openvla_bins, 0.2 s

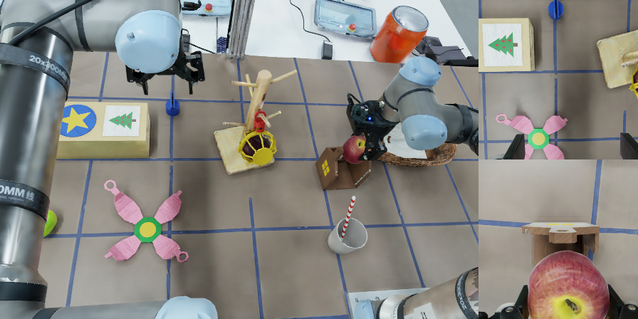R 346 -34 994, -14 50 86, -15 -87 48, 70. L -149 -144 724, -10 45 89, 99 -4 13, 88. Camera 954, 14 -50 -86

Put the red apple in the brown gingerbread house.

127 133 136 128 128 128 90 128 128 128 128 128 128 255
